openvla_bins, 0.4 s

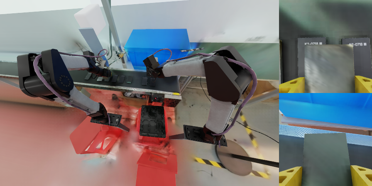R 108 -174 641, 8 -31 95, 99 -4 -10, 47. L -283 -159 682, 16 1 99, 98 7 -16, 48. Camera 546, -8 -51 -86

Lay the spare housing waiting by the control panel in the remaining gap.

95 136 127 129 132 133 100 92 123 134 127 126 125 101
